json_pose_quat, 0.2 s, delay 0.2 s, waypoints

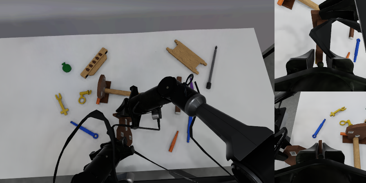R 301 74 162, -14 70 -70, 98 1 -18, 9. L 205 75 155, 51 -31 -80, 9 -91 41, 24. Camera 177 18 774, 31 -1 -95, -3 -100 0
{"right": {"position": [0.301, 0.074, 0.162], "rotation": [0.330, -0.673, -0.629, -0.208], "gripper": 0.009}, "left": {"position": [0.205, 0.075, 0.155], "rotation": [0.190, 0.944, 0.100, 0.251], "gripper": 0.024}}

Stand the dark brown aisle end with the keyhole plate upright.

{"right": {"rotation": [0.332, -0.670, -0.631, -0.207], "gripper": 0.000}, "left": {"position": [0.206, 0.076, 0.155], "rotation": [0.188, 0.945, 0.101, 0.248], "gripper": 0.000}}
